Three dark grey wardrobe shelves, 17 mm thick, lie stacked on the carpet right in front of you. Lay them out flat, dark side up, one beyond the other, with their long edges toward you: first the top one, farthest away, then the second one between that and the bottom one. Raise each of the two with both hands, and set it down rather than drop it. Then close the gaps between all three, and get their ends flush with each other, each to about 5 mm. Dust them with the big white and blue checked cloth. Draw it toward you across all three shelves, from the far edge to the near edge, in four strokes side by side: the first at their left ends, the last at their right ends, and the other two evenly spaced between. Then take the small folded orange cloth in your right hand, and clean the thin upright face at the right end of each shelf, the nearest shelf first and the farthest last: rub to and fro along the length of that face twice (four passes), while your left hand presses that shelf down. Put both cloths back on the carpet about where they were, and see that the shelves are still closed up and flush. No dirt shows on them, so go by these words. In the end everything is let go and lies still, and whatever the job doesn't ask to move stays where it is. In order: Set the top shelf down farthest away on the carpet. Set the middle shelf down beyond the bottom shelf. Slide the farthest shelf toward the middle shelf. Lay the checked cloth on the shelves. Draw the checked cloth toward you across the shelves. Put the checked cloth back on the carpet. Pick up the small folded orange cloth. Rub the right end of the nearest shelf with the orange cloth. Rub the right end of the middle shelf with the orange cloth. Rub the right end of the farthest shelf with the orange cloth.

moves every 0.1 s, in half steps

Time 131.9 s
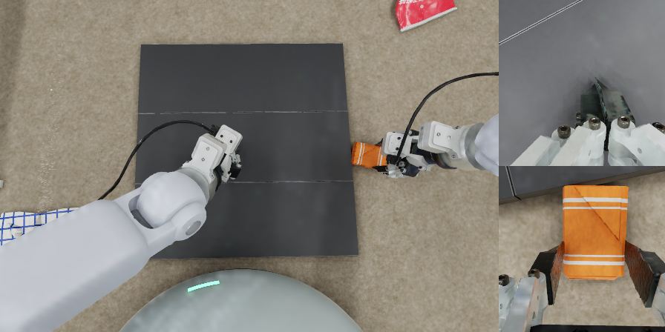C580 R580681287471595512519494598051e619555208 L501680294530581551587499450000e416572210

R494500564 L491514487
R495500570e455522546 L491514487
R494498566e458520544 L491514487
R493498568 L491514487
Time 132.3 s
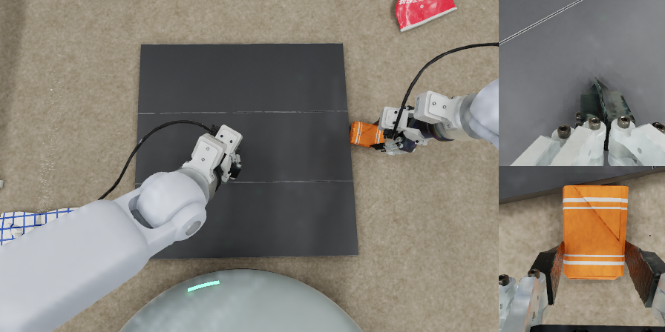C580 R579681301471595512519494598051e610558218 L501680294530581551587499450000e416572210

R495500572 L491514487
R494498566 L491514487
R495498556 L491514487
R495500548 L491514487
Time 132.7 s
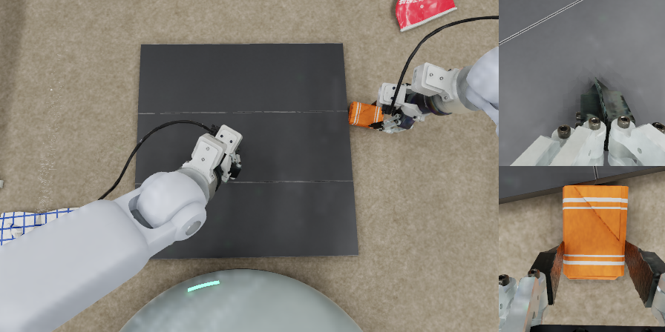C580 R579681312471595512519494598051e602559227 L501680294530581551587499450000e416572210

R495500512 L491514487
R499498474 L491514487
R496500439 L491514487
R495502423 L491514487
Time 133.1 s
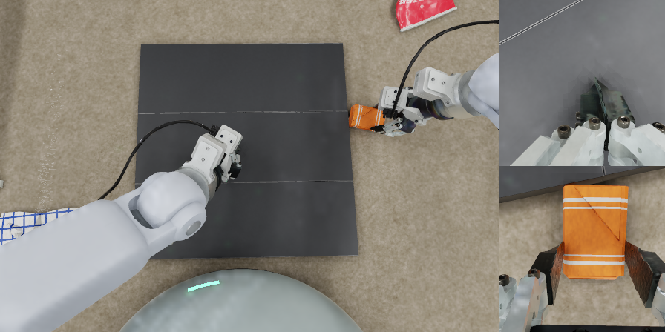C580 R580680308472595513520493598051e606559223 L501680294530581551587499450000e416572210

R493504431 L491514487
R492502433 L491514487
R493500429 L491514487
R495502431 L491514487
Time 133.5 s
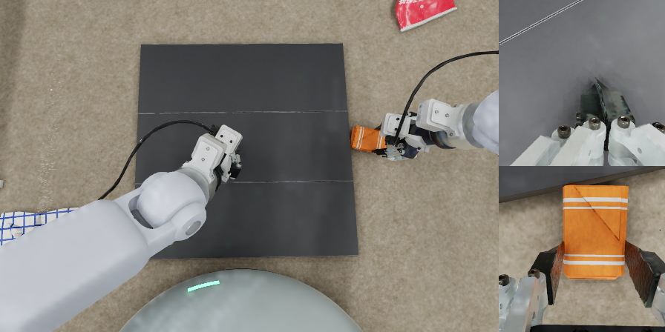C580 R580680295472595513520493598051e614557212 L501680294530581551587499450000e416572210

R495502429 L491514487
R495500427 L491514487
R497502431e525492448 L491514487
R496502441e518494456 L491514487
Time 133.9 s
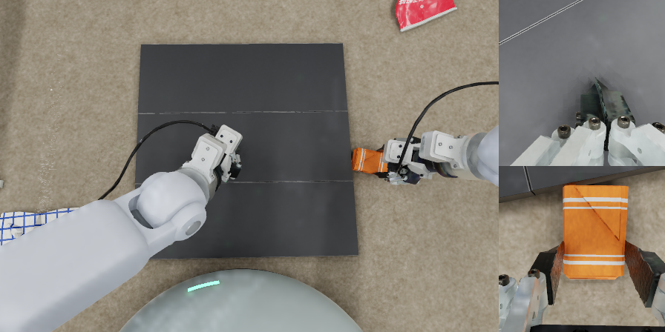C580 R580681282471595512520493598051e620555203 L501680294530581551587499450000e416572210

R499500448 L491514487
R509498465 L493510489
R516496483 L495506491
R513492529511498495490 L496494500
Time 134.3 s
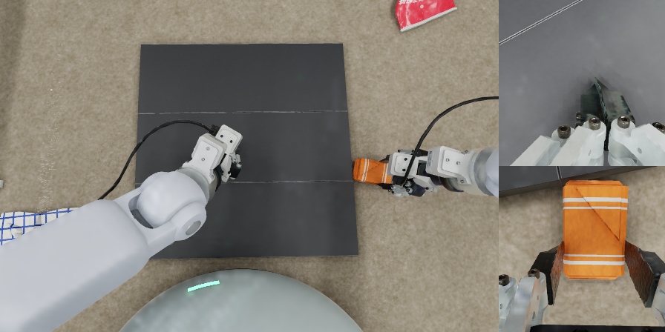C580 R582680278472595513519492598051e622553199 L501680294529581550587499450000e416572211

R508490559521500488490 L495480510
R496488558521500490490 L498474516
R488488557521500490490 L501476548
R496490566523500488490 L503484569
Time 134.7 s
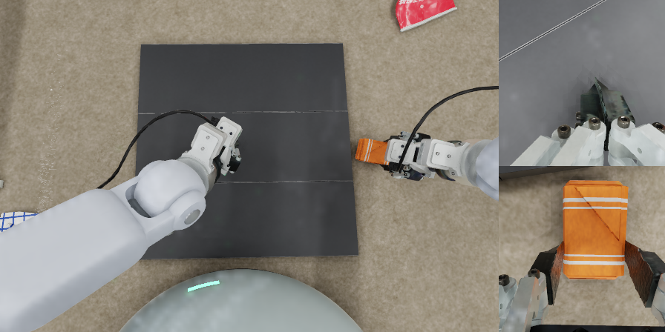C580 R584678289479594526519478596051e622554199 L501678296529582549586499450000e416571212

R490490557521500490490 L497488570
R493494554521502490490 L493492568
R492494558523502490490 L495496570
R491494555521502490490 L495494574
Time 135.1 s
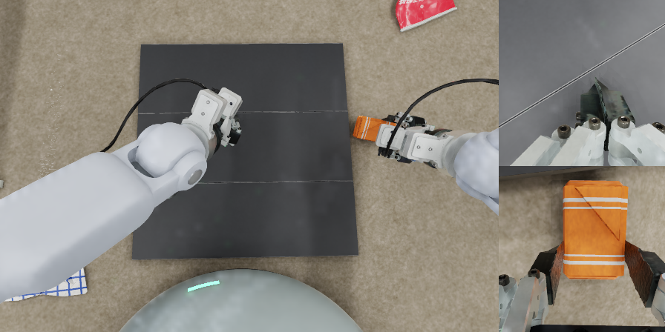C580 R583677302487590542518461590051e619557200 L501676310529582549586499450000e422569220

R493496552519502490490 L493498568
R492498545517502492490 L492502558
R494500538513502493490 L495500550
R497500530511500495490 L494502540
